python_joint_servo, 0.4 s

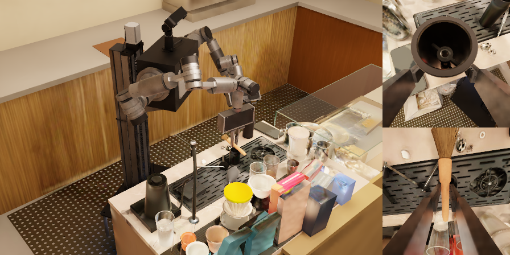R joints 27 88 -31 -76 126 72 -83, 453 -159 102, -1 0 -100, 60 80 -1, 15. L joints -121 -93 155 -131 -14 110 -31, 461 64 77, 39 -45 -81, -75 -66 0, 52. Torso joints 533. Base. Camera 836 -1678 1252, -30 77 -56, 93 36 0
right.servo_j([0.479, 1.542, -0.537, -1.319, 2.204, 1.257, -1.443])
right.gripper.move(0.015)
left.servo_j([-2.104, -1.627, 2.711, -2.281, -0.248, 1.926, -0.543])
left.gripper.move(0.052)
torso.move(0.533)
base.move(0.000, 0.000, 0.000)

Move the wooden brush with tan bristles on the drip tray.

right.servo_j([0.564, 1.270, -0.603, -1.618, 2.137, 1.192, -1.542])
right.gripper.move(0.000)
left.gripper.move(0.011)
